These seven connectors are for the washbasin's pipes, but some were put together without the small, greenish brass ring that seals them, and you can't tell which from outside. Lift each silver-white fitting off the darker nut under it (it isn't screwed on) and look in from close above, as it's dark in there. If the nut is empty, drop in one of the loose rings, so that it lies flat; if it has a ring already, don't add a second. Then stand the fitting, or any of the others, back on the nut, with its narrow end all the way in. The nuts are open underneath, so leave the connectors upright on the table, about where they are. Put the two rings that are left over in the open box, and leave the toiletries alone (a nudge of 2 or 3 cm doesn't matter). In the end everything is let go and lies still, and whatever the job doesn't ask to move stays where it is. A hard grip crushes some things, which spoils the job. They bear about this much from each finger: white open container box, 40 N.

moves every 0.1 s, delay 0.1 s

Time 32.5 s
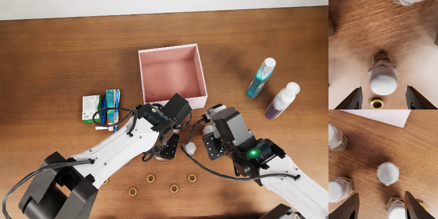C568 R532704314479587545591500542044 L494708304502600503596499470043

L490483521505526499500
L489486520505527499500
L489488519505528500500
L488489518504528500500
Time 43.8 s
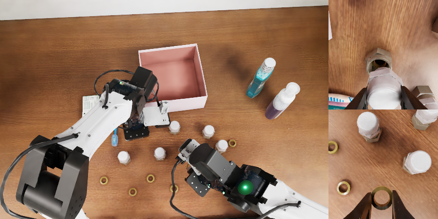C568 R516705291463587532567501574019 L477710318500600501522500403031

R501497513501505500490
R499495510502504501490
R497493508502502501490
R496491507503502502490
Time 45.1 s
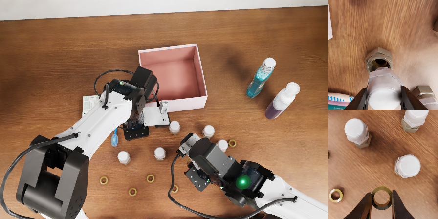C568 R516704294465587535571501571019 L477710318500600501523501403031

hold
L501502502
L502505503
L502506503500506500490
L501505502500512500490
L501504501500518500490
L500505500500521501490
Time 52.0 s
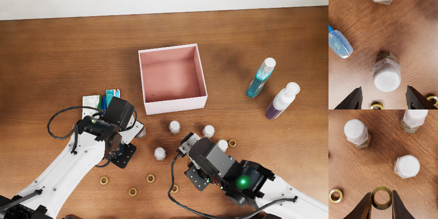C568 R516704294465587535571501571020 L466709300502600506585501447043

L502504500499501501500
L503508500498501501500
L503510499497502502500
L503511498496502502500
L502512497495501502500
L501512498496501502500
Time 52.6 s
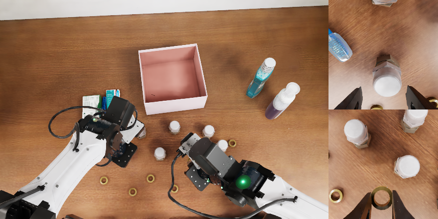C568 R516704294465587535571501571020 L466710301502600505585501447043

L501513498495501502500
L501513497495502503500
L501511497496502502500
L501507498497502502500
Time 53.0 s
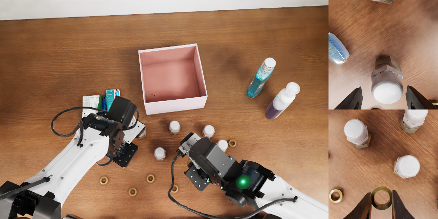C568 R516704294465587535571501571020 L466713300501600502585500447043

L501505498498502501500
L501505498498502502500
L501505498498502502500
L501505498498502502500
L501504498
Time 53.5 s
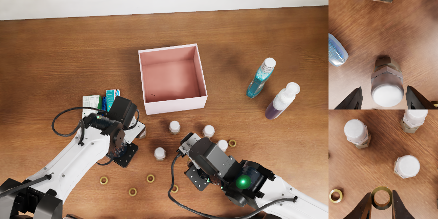C568 R516704294465587535571501571020 L466714300501600501585500447043

L501502499
hold
hold
hold
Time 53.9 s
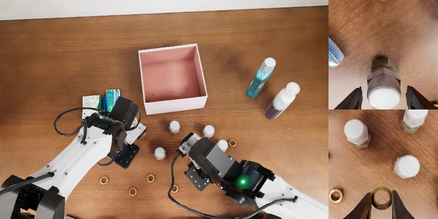C568 R516704294465587535571501571020 L467714300500600500584500446043

hold
L500500501500500500475
L500500501500500500475
L500500501500500500488
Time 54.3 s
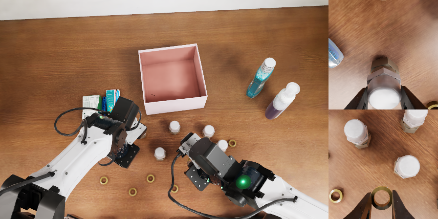C568 R516704294465587535571501571020 L467714300500600500584500446031

L500500501500500500489
L500500501500500500488
L500500501500500500488
L500497501501500499490
L500494501502500499490
L500489501504500498490
L500484501505500498490
L500478500507500497490
L500474499508500496490
L496473490505500497490
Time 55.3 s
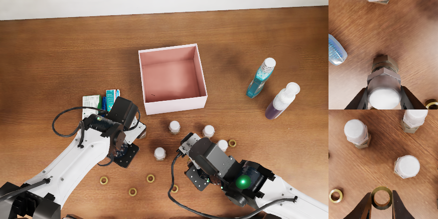C568 R516704294465587535571501571020 L467710300502600505584501446031

L492474481501500499490
L492481482500500500490
L495487489500500500490
L497491492
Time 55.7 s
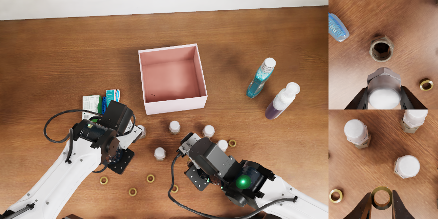C568 R516704294465587535571501571020 L465705295501600504584501446031

L497492491499500500490
L497492492
L497492492500499499490
L498492495
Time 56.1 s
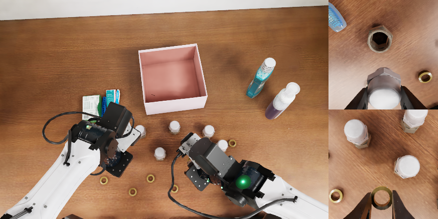C568 R516704294465587535571501571020 L464704292500600501584501446031

L499494496
L499494498
L499494498
L499494498
L499494498
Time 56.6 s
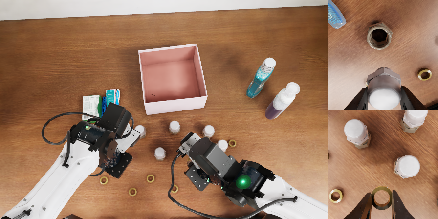C568 R516704294465587535571501571020 L463704292500600501584501446031

L499495499
L500498499
hold
hold
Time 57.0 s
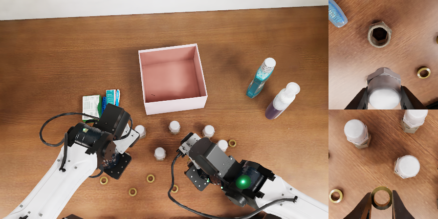C568 R516704294465587535571501571020 L463703291500600502584501446031

hold
R490496502501498501490 L493500502500497500490
R481491504502497502490 L486499505500494500490
R468490506502496502490 L473499508500489500490
R461494505501495501490 L463498509500487500490
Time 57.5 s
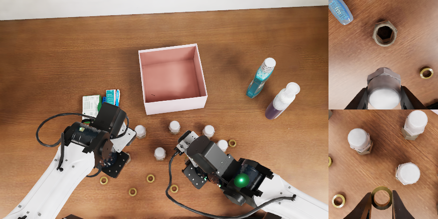C568 R511701296461585536569501572020 L459703293500600502588501453031

R473499502500496500490 L473498507501491500490
R473502502500497499490 L472498505501492500490
R467503503500496499490 L468497504501491500490
R460503503500496499490 L463498503501489501490
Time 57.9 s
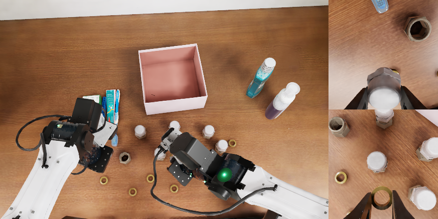C568 R500700298459584534565501576020 L448702294500600503594501467031

R460504503500496499490 L464497500501489501490
R459504504500496499490 L464497498502489501490
R460504504500496499490 L464497497502490501490
R459505504500495499490 L470498496501492501490
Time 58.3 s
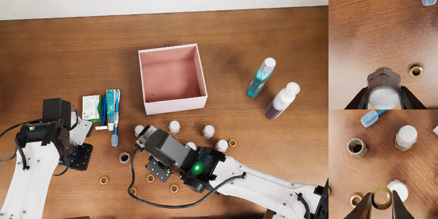C568 R487700299457585531560501580020 L436701294499600504599501483031

R458506503500495499490 L475499496500494501490
R459506502500494499490 L480499496500495501490
R461513501500494499490 L487499497
R465517500500494499490 L493499499
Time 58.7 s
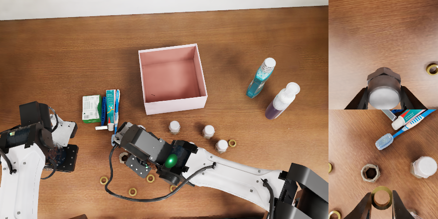C568 R473700302455584530557501582020 L430701292499600504600502491031

R470521498500493498490 L496499500
R481517496500494497490 L496499500
R492518494499496497490 L497499500
R498518493499497497490 L497499500
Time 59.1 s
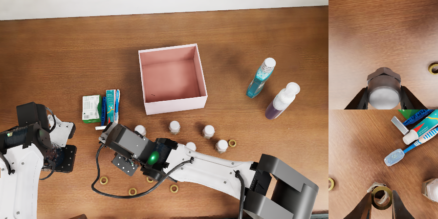C568 R467704303454584529554500584020 L429701292499600504600502491031

R500522493499497497490 L497499501
R503525491498497496490 L498500501
R506527490497497495490
R509529488497497494490
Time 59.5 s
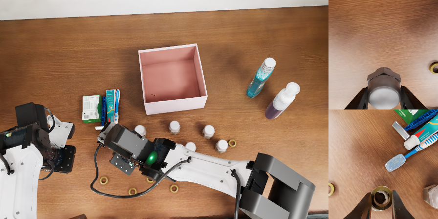C568 R466705303453583530554500584020 L429701292499600504600502490031

R509530488497497494490
R509530489497497494490
R508529489497497494490
R508526489497498494490
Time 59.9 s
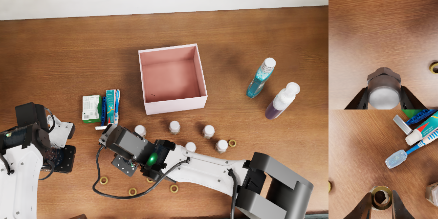C568 R466708303454584529553500585020 L429701292499600504600502490031

R508523490497498494490
R507521490497498495490
R507520490497498495490
R507520490497498495490
R507520490497498495490
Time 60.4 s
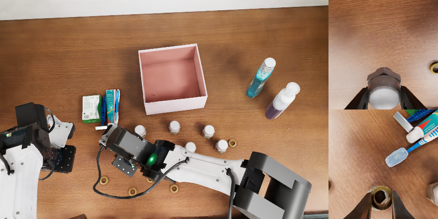C568 R467709303455584528553500585020 L429701292499600504600502490031

R506518491498498496490
R503510493499498497490
R501503497
hold
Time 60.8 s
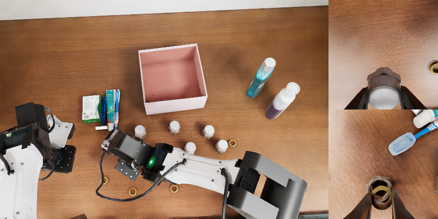C568 R468713300458587526552500586020 L429701292499600504600502490031

hold
hold
R497501501
R495503500500500501490
R495503501
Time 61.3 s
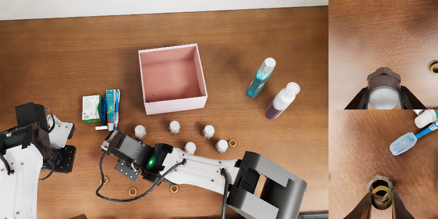C568 R468714300458587526551499586020 L429701292499600504600502490031

R495502501
R496502501
R497502501
R497502501
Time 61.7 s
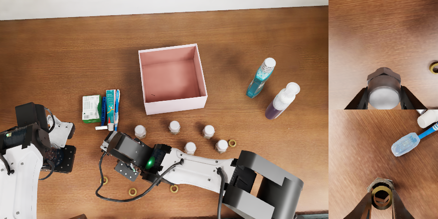C568 R467715300457587526551500586019 L429701292499600504600502490031

R498501501
R498501500
R498500501
R498499501
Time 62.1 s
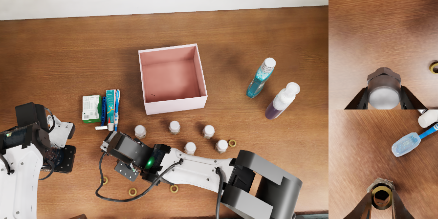C568 R467715300457587526551500586019 L429701292499600504600502490031

hold
hold
R499499500500500501526
R499499500500500501526
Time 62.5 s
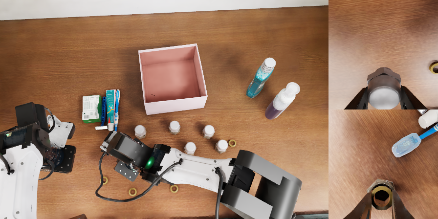C568 R467715301457586526551500586027 L429701292499600504600502490031

R500500500500500500517
hold
hold
hold
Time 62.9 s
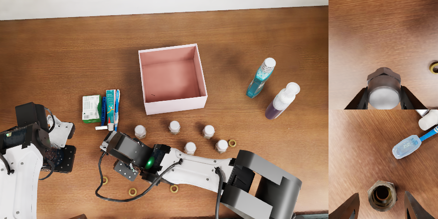C568 R467715300456586526551500586044 L429701292499600504600502490031

R500495500500500501500
R500490500
R506477497
R511464495
R506462498502500504500
R499468501503500506500
R499482501502500504500
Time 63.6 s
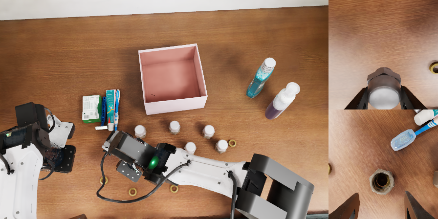C568 R470709299457587525551500586044 L429701292499600504600502490031

R500489500
R500489500
R500489500
R500490500
R500493500
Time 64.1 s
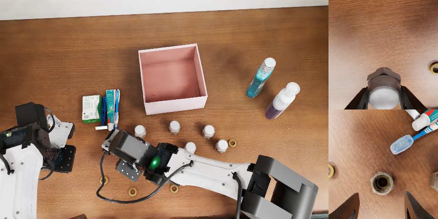C568 R469707299455586526551500586044 L429701292499600504600502490031

R501498500
hold
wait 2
R505497499500501499500 L507500504501504500490
R509494499500502499500 L514500507501507500490
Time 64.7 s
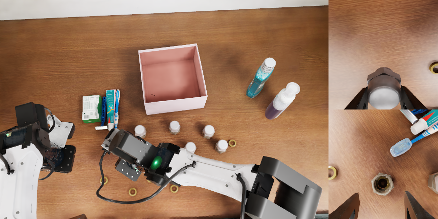C568 R470706299456586526551500586044 L429701292499600504599502490031

R521493500500504500500 L526500511502511500490
R530495502501506500500 L534500515504514500490
R539498501500507500500 L537499515505514500490
R543499503500509500500 L538500512505513499490
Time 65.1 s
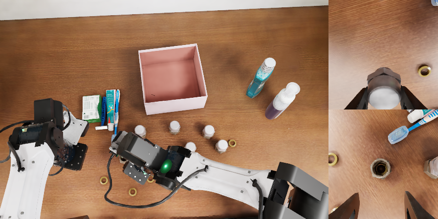C568 R478704297456586526552500585044 L439701296499600507596503473031

R543500504500509500500 L536500510504512499490
R541500503500509499500 L538501507504512498490
R541501503499509499500 L541502505503512498490
R536501503500509499500 L539502503502511498490
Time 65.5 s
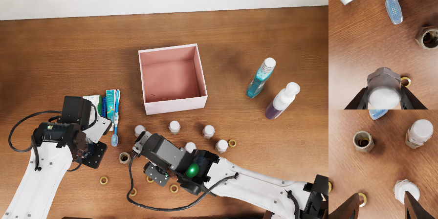C568 R490704296458586529557501582044 L450701298501599511591504459031

R529501503500507499500 L535507501500509499490
R521502503500506499500 L529508501500507499490
R518503504500505499500 L525509501499506499490
R515503504500505499500 L520508500499505499490
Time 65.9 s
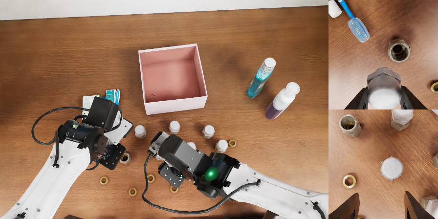C568 R499703295459586530561501579044 L462703299503599510585503447031

R512503504500504499500 L516506500499503499490
R508503504500504499500 L511507501499501500490
R506503505500503498500 L507508501
R505503505500503498500 L505509502498499500490
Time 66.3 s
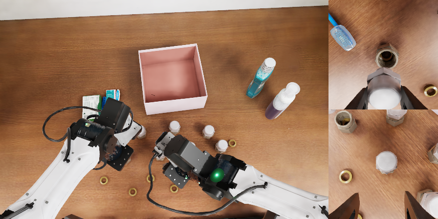C568 R501703295460586531562501579044 L465706299503600508583502445031

R504503505500503499500 L504509501
R503502505500503499500 L504510500497499501490
R503502505500503499500 L504509501
R503502504 L503507500
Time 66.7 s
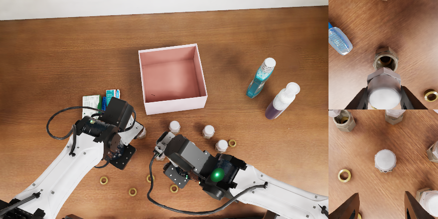C568 R502703296460586531563501578044 L466709299502600504584501445031

R502502504 L503503501
R501502503 L502502500
R501502502 L502502500
R500502501 L502502499
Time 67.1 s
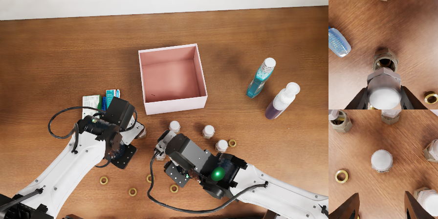C568 R503703296461586532564501577044 L466709299502600505584501446031

L502502500
L501502499
L500502499
L500502498
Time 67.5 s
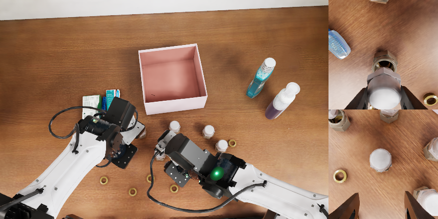C568 R503704296462587532564500577044 L466709300502600505584501446031

L500502498
L499502498
L499502498
L499502498
L499502498
L499505497497500501490
L498508496496500501490
